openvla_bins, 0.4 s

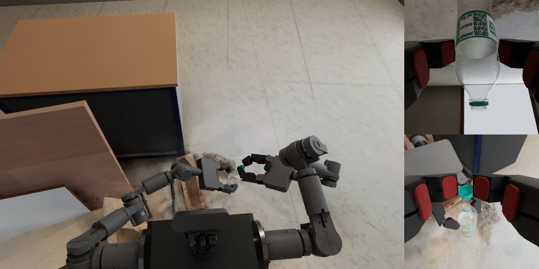R 222 168 1345, -73 -11 67, 52 -73 45, 3. L 200 288 1515, 74 26 63, -10 -88 47, 54. Camera 1619, -1 -53 -85

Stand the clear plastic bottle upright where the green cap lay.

113 144 156 129 128 128 0 128 128 128 128 128 128 105
